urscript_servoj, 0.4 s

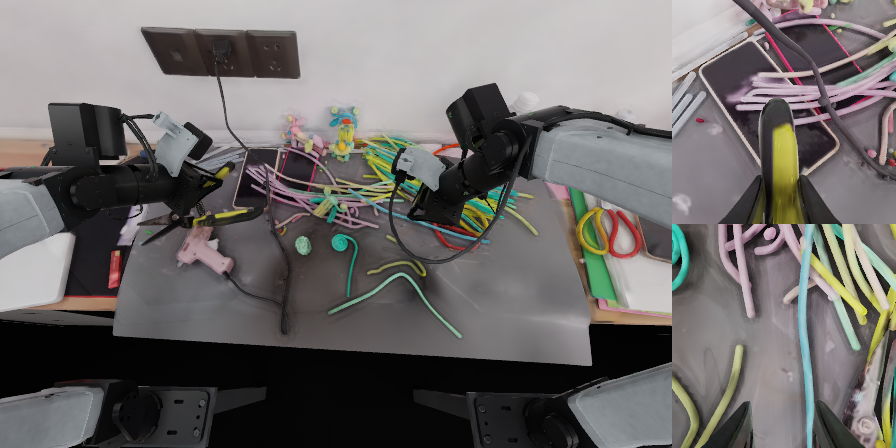R joints 19 102 71 -44 -19 -45, 338 -136 80, 13 39 -91, 92 -39 -4, 31. L joints 0 84 49 -16 27 29, 371 236 118, 57 -45 -69, -62 -78 0, 16. Camera 59 4 557, 46 1 -89, 2 -100 -1
servoj([0.3320, 1.7718, 1.2410, -0.7713, -0.3334, -0.7818]) # right
rq_move(176) # right
servoj([0.0033, 1.4685, 0.8630, -0.2780, 0.4743, 0.5053]) # left
rq_move(213) # left

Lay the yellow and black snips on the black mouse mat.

servoj([0.2916, 1.7994, 1.2389, -0.7398, -0.3229, -0.8391]) # right
rq_move(178) # right
servoj([0.2777, 1.3680, 0.7171, -0.1652, 0.3005, 0.2598]) # left
rq_move(255) # left
